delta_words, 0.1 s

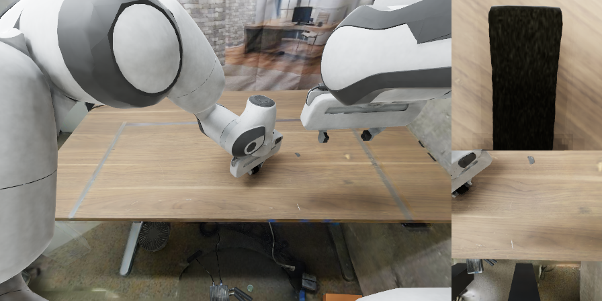R 241 312 328, 1 100 2, 100 -2 1, 78. L 83 597 476, 0 100 0, 80 0 61, 27. Camera 621, -3 73 69, 100 4 0

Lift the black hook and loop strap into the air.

R open 1 L left 4 up 29 away 2 tipaway 2 cw 12 tipright 1 close 2
